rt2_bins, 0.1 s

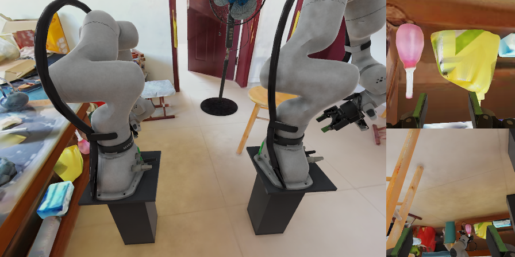R 200 -611 338, 22 60 -77, -94 34 -1, 91. L 420 537 167, -24 85 -46, -96 -29 -3, 55. Camera -524 66 847, 82 -5 -57, -6 -100 0

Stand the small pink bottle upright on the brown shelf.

0 128 128 128 128 128 128 0 126 124 129 127 128 132 102
